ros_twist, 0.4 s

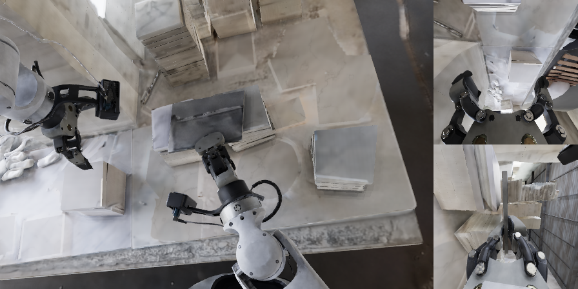R 433 -6 132, 87 50 1, 0 -1 100, 3. L 418 231 180, 0 0 -100, -97 -23 0, 119. Camera 193 -213 732, 34 28 -90, 9 -96 -26

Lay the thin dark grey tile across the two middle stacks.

right_twist: {linear: {x: 0.002, y: 0.008, z: -0.026}, angular: {x: 0.00, y: 0.00, z: 0.00}}
right_gripper: {position: 0.000}
left_twist: {linear: {x: 0.000, y: 0.000, z: 0.000}, angular: {x: 0.00, y: 0.00, z: 0.00}}
left_gripper: {position: 0.120}
